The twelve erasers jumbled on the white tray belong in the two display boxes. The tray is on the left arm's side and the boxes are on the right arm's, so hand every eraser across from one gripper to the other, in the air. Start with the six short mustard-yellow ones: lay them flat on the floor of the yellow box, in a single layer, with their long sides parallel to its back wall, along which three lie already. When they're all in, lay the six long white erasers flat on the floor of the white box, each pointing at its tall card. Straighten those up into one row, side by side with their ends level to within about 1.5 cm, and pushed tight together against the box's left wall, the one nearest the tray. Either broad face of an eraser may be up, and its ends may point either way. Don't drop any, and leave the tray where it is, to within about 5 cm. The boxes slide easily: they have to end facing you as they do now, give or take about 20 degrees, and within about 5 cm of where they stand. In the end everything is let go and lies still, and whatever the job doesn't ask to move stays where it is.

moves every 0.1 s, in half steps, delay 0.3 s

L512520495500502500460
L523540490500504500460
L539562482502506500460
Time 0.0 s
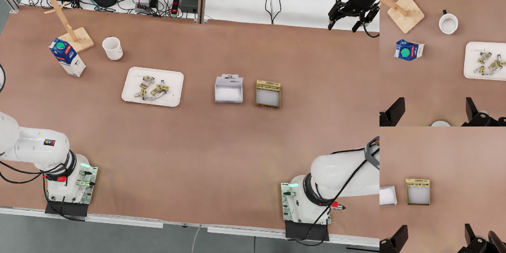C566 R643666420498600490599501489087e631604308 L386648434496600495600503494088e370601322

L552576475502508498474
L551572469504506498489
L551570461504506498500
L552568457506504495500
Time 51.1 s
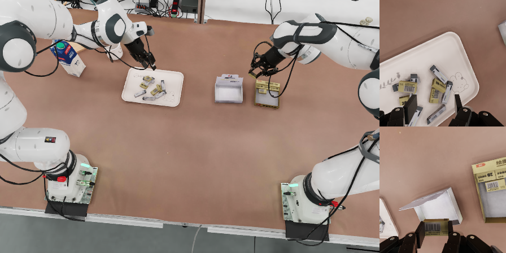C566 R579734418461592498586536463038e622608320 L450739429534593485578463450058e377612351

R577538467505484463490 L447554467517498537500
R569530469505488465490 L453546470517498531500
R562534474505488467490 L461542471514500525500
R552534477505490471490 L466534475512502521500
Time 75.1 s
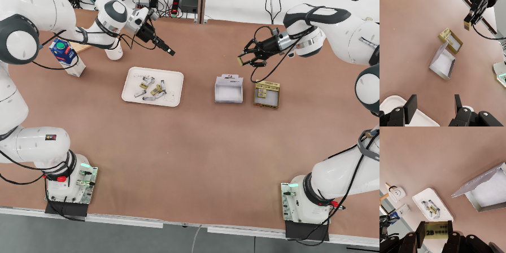C566 R562719426428569503555559441038e623610323 L480718434574563474525439425058e375618360

R575532487507484467490 L458536484506510544500
R581534487509482463490 L457538486508510545500
R573530487509484467490 L457534490508508541500
R573532487509482467490 L457536490508508543500
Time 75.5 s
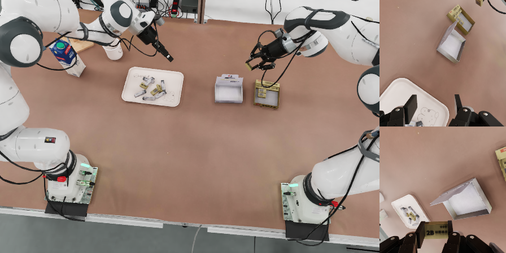C566 R573725424440580499568551447038e624609322 L477723430560575472532446422058e378617358

R577534485509482465490 L455538490508510547500
R571530487509482467490 L455534492508508543500
R573534487509482465490 L457534492508508543500
R575536487511480465490 L453536492508510545500
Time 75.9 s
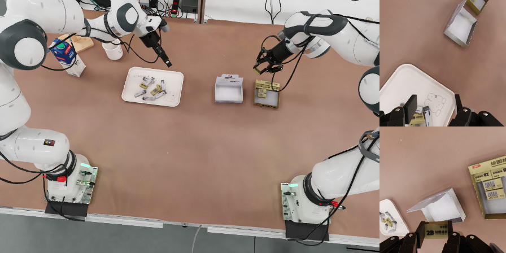C566 R584731421454589496580540455038e624609321 L473729428544586473536455418058e382617357

R565532490509482469490 L451532494508508543500
R567536490509480467490 L451534494508508545500
R571540489511480465490 L449536495508510547500
R564536492509482467490 L452532498508508543500
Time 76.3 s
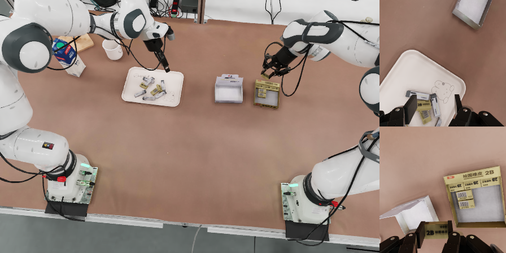C566 R595737419469595495589527464038e624608321 L471735425527593475539466414058e386617355

R558542493509480469490 L454536498508508545500
R552544495509480469490 L454538502510508545500
R546546500509482471490 L456540506510506545500
R530548503508486477490 L461540510510506541500
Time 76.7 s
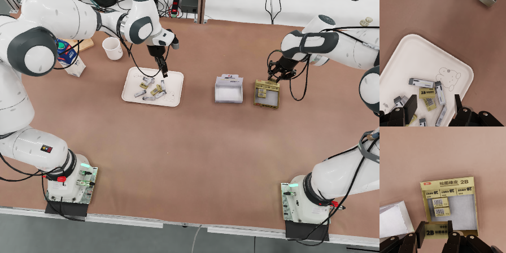C566 R605743416484599495595514472038e624609321 L467739421510597479539477411058e389617354

R515548509506488483490 L461536514510504539500
R507546513505490488490 L461532516507504535500
R506542518505492489490 L464526519507502531500
R506536520505492489490 L466522521509502529500
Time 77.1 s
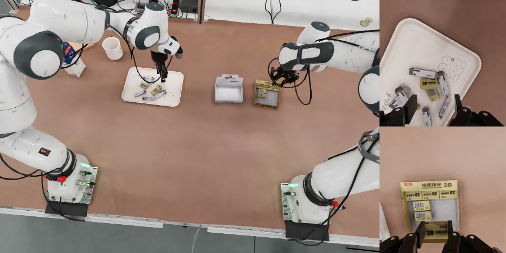C566 R611748414495600497598504478038e624609321 L464743419495598482538485409058e393618354

R504526520505494491490 L466520523509502527500
R504518520503496494490 L466520521509502529500
R502512518503496494490 L466520521509502529500
R504508520503496494490 L466520523511502529500
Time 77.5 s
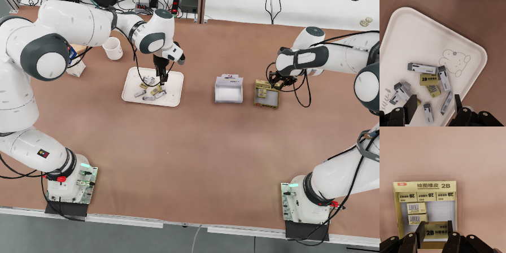C566 R611753413498600497598501481038e623610324 L462746417485598485536491407058e396620354

R502508520503496494490 L470516525510500525500
R502508520504496496490 L472510527508498521500
R500508518504496496490 L473506529508498517500
R499506516 L473502533505498516500
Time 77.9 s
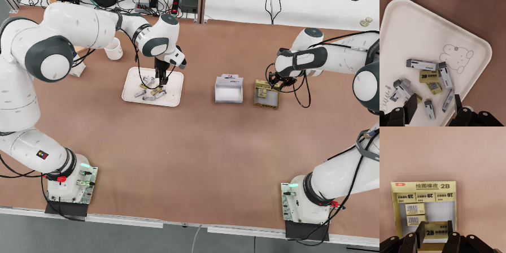C566 R612754414499600497598500481038e622610324 L461749416477597487534496406058e398621354

R501504512 L473502533505498516500
R501502510 L473502531505498516500
R501500506 L480504526505498514500
L490506517505498508500
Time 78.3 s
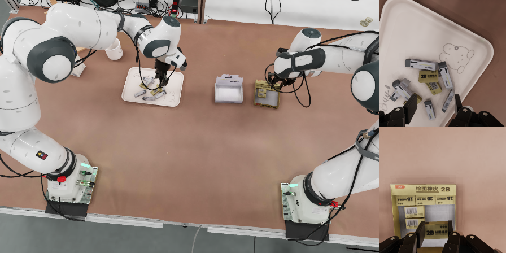C566 R611755415501600499599499483038e622611325 L460749416475596488534497406058e399622355

L497504506
hold
R500498496
L498496498
